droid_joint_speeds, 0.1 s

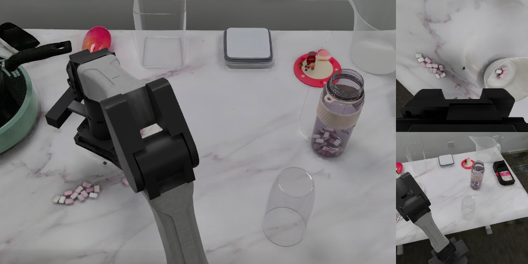R joints 10 115 88 -62 0 -35, 344 36 51, 2 1 -100, 71 -70 1, 28. Camera -285 103 941, 59 -19 -79, -31 -95 0

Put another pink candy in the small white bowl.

[0.01, 0.09, -0.09, 0.14, 0.02, 0.93, 0.61]
